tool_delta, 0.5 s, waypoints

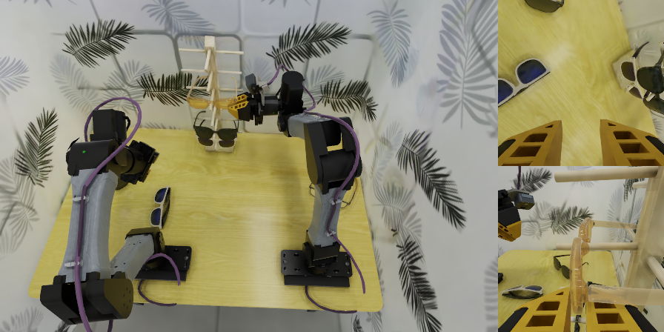R -52 626 577, -100 0 -6, -6 3 100, 7. L -268 651 400, 9 87 48, 48 -46 75, 25. Camera 871, 0 86 52, 100 0 0

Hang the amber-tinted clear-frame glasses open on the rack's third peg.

R501499500501500499515 L500500500501500500501
